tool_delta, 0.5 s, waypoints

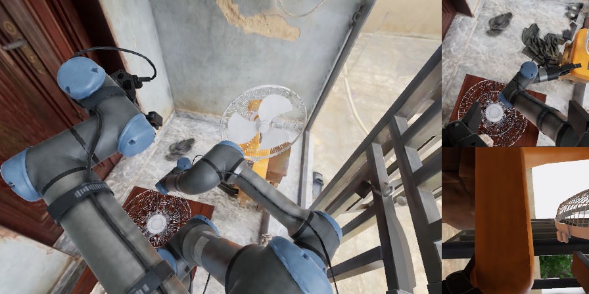R 76 1050 688, 98 -5 20, -5 -100 -1, 88. L -247 486 477, 1 88 47, 100 -2 2, 88. Camera 1153, 0 77 63, 100 0 0

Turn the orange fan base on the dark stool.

R505502498500500500499
